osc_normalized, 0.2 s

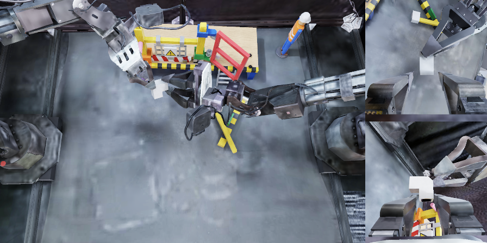R 109 49 203, 34 92 -21, 48 3 88, 21. L 110 89 225, -25 -50 -83, -81 -36 46, 37. Camera -177 20 787, 31 -1 -95, -3 -100 0

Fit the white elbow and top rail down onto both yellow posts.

[0.000, 0.000, 0.000, 0.000, 0.000, 0.000, 1.00, -0.001, -0.024, -0.023, 0.020, 0.010, 0.013, -0.22]
